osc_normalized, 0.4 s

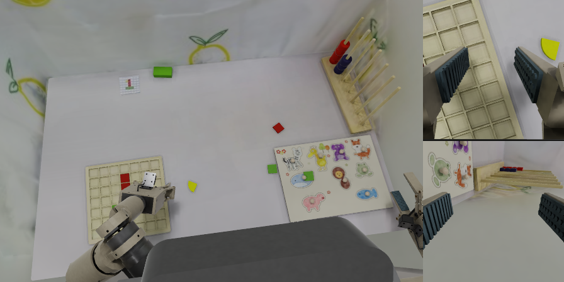R 224 -450 129, 94 0 -35, 35 3 94, 76. L 309 150 54, 37 -14 -92, -28 -96 4, 44. Camera 133 30 904, 32 -4 -95, -13 -99 0

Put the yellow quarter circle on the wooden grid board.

[0.000, 0.000, 0.000, 0.000, 0.000, 0.000, -1.00, 0.015, -0.504, -0.078, 0.068, 0.058, -0.299, -0.19]
